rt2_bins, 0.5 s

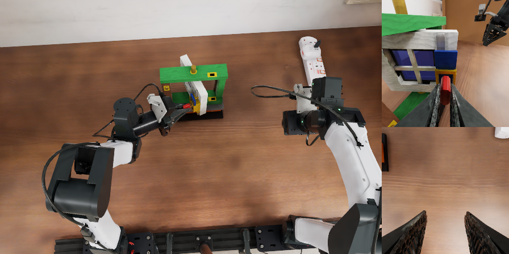R 316 -287 142, 35 1 -94, 1 -100 -1, 53. L 380 36 151, 38 -91 -14, -92 -38 -2, 12. Camera 27 34 909, 36 -2 -93, -6 -100 -1

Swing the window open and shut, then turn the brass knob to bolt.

0 128 128 128 128 128 128 104 123 109 128 126 128 200 255
